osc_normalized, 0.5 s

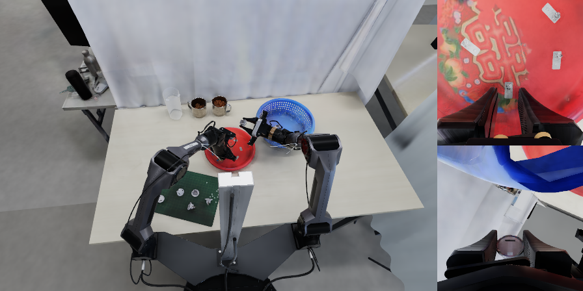R 467 -120 149, 61 76 -22, -75 48 -45, 33. L 373 -15 30, 16 -14 -98, -64 -77 1, 26. Camera -161 35 972, 53 -3 -85, -6 -100 0

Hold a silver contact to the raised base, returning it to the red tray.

[0.000, 0.000, 0.000, 0.000, 0.000, 0.000, 1.00, 0.005, -0.003, -0.039, 0.000, 0.000, 0.000, 0.49]
